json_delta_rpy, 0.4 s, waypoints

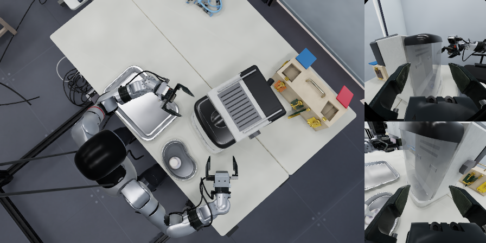R 299 -248 178, 68 70 -21, 73 -67 13, 81. L 334 -17 206, 24 -94 24, -96 -27 -9, 81. Camera 163 -183 1356, 10 11 -99, 74 -67 0

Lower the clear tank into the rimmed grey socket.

{"right": {"position": {"x": -19.0, "y": 0.6, "z": -5.1}, "rotation": {"roll": 0.7, "pitch": 2.0, "yaw": -0.2}, "grip": 1.00}, "left": {"position": {"x": -11.5, "y": 9.2, "z": 9.3}, "rotation": {"roll": -2.1, "pitch": 0.0, "yaw": -1.0}, "grip": 1.00}}
